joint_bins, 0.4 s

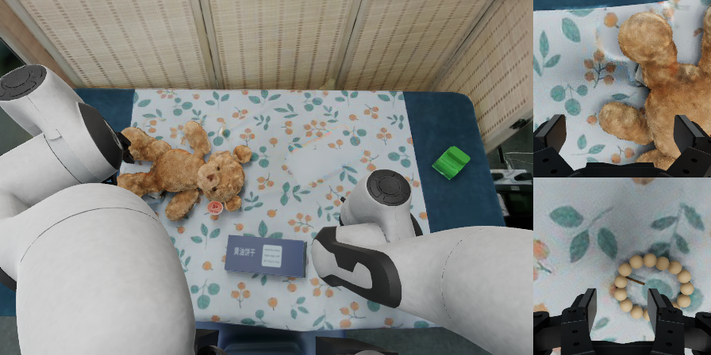R joints -9 -4 21 -166 2 163 91, 345 -187 69, 2 -1 -100, -80 60 -2, 42. L joints 75 -37 -62 -148 -38 122 -91, 400 340 217, 0 1 -100, 100 -5 0, 84. Camera 142 -1 868, 39 3 -92, 6 -100 -1

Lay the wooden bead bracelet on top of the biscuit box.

126 145 122 130 99 142 150 125 129 128 127 128 128 128 127 253
